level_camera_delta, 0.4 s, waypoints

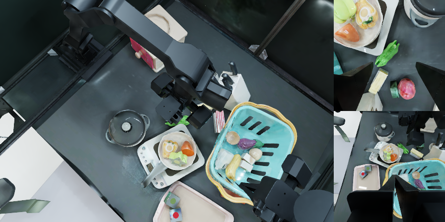R 172 475 -47, -47 81 34, 60 1 80, 0. L 41 641 166, -8 98 -15, -73 4 69, 80. Camera 735, 1 97 24, 100 -1 0

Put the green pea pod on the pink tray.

R500500500 L517519499497523498499
